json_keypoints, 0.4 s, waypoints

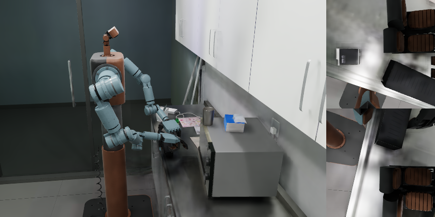R 375 -84 49, -19 4 -98, -95 24 20, 142, tips -78 -43 123, -124 -202 93, -100 -216 87, -14 -82 61, 5 -92 53. L 379 55 42, -22 21 -95, 67 -67 -31, 124, tips -79 55 118, -109 194 101, -83 205 98, -12 82 61, 8 92 53. Camera 79 -1831 992, 13 93 -34, 99 -14 0
{"right": {"points": [398.1, -89.5, 166.4, 452.1, -104.2, 32.8, 297.9, -64.6, 64.8], "thumb": [-78.0, -43.2, 123.4], "index": [-124.1, -202.0, 93.4], "middle": [-99.9, -216.1, 87.3], "ring": [-14.2, -81.6, 61.2], "little": [5.4, -92.0, 53.1]}, "left": {"points": [405.5, 30.0, 156.7, 427.5, 6.7, 20.5, 330.4, 103.6, 64.4], "thumb": [-78.8, 54.6, 118.5], "index": [-108.9, 194.0, 100.9], "middle": [-83.4, 205.4, 97.9], "ring": [-12.1, 82.3, 61.1], "little": [8.3, 91.7, 53.0]}}

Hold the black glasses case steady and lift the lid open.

{"right": {"points": [413.6, -64.9, 142.6, 469.0, -78.8, 8.8, 312.6, -39.1, 41.1], "thumb": [-77.7, -43.8, 123.2], "index": [-123.9, -201.7, 93.8], "middle": [-99.7, -215.8, 87.6], "ring": [-14.3, -81.8, 61.7], "little": [5.4, -91.9, 52.8]}, "left": {"points": [405.7, 29.8, 156.9, 428.3, 6.0, 20.2, 329.7, 104.1, 65.0], "thumb": [-78.6, 55.3, 118.2], "index": [-108.6, 193.6, 101.2], "middle": [-83.2, 205.0, 98.1], "little": [8.3, 91.6, 52.8]}}
